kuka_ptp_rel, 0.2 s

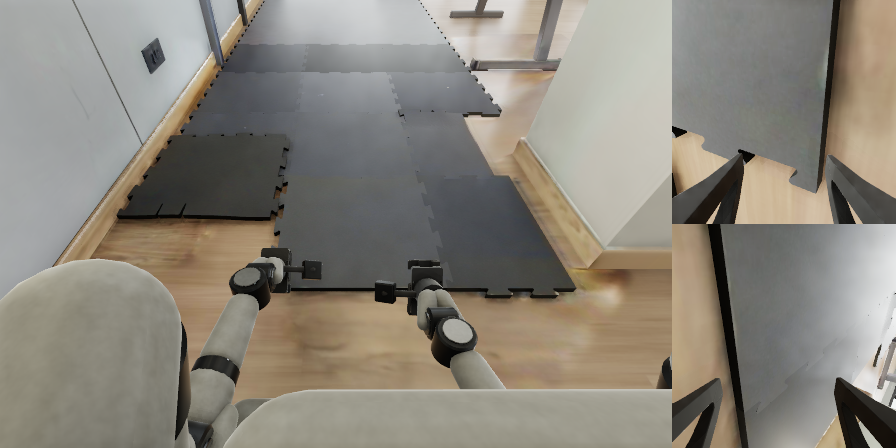R joints 25 13 -15 -109 -90 14 -30, 518 -129 100, 77 1 -64, 63 1 77, 74. L joints 7 14 -7 -92 -76 3 -52, 557 196 63, 47 -7 -88, -88 1 -47, 51. Torso joints 14. Base. Camera 64 60 753, 70 0 -71, 0 -100 0

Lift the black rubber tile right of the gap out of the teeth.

R: PTP_REL {A1 0.18, A2 -0.03, A3 -0.01, A4 0.00, A5 -0.04, A6 0.08, A7 0.00}
R: GRIP(74.1)
L: PTP_REL {A1 -2.96, A2 0.27, A3 1.27, A4 3.07, A5 1.75, A6 -1.23, A7 -4.13}
L: GRIP(52.0)
